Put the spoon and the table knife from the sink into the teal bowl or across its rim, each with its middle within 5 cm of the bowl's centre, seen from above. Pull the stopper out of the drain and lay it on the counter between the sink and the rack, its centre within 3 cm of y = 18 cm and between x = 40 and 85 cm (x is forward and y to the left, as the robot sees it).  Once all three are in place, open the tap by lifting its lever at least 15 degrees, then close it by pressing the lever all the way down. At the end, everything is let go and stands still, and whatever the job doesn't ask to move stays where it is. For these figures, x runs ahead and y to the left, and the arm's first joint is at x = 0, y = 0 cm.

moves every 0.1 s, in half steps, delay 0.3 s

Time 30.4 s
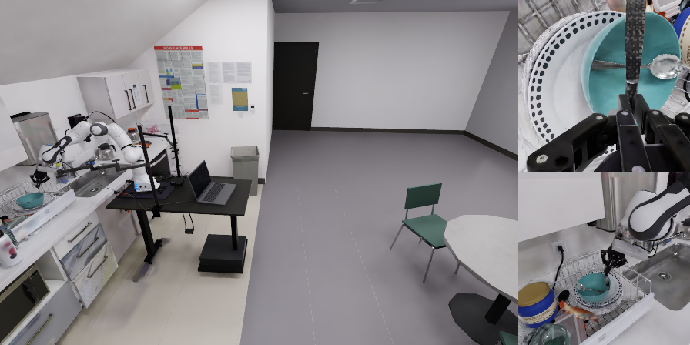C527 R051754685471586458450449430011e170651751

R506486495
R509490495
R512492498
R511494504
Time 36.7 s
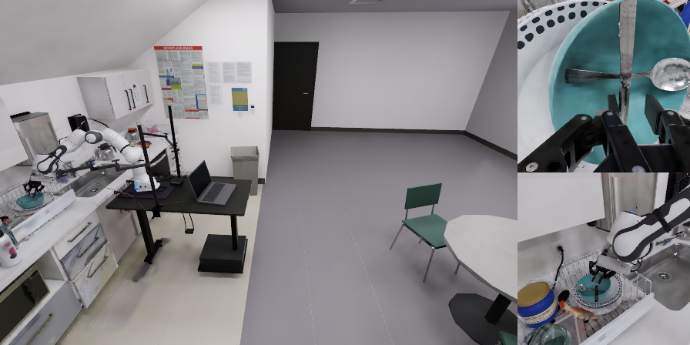C527 R043764675470586460448450431033e162661745

R596420631508498497500
R595452652512498496500
R591476663515498496500
R584492663516500495500
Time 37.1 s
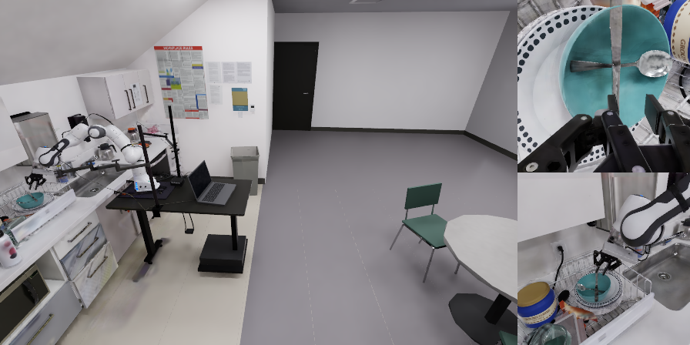C527 R051750688470587461446450432033e172651751

R577500661516500495500
R566510660518500496500
R556518660516500498500
R542536656516500498500
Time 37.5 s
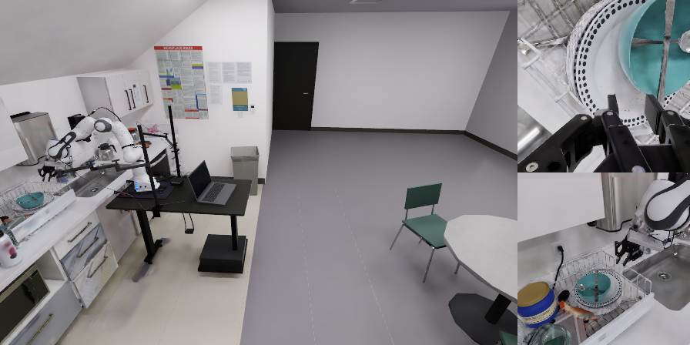C527 R061749710471590467444456430033e182642756

R529550653518500496500
R513570645518500496500
R498584639519500498500
R482600632518500501500
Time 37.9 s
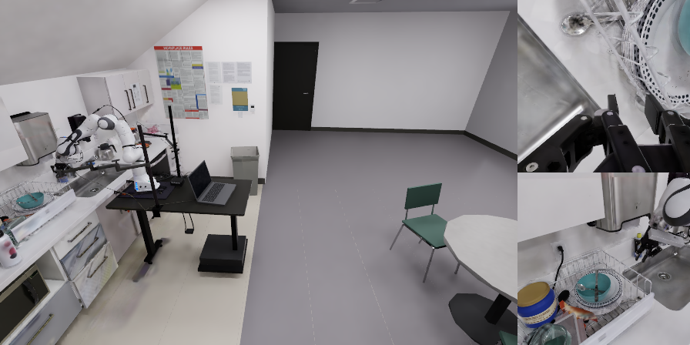C527 R069755737474593476440465428033e187638761

R468614627518498501500
R460624624518498501500
R455626623518498501500
R449626625518498501500
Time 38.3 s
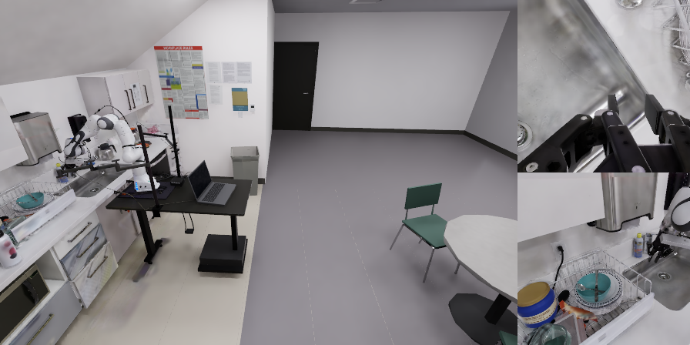C527 R072768757476596484436472428033e183641765

R443624627518498501500
R441624628520498499500
R440626630520498499500
R438626631520496499500
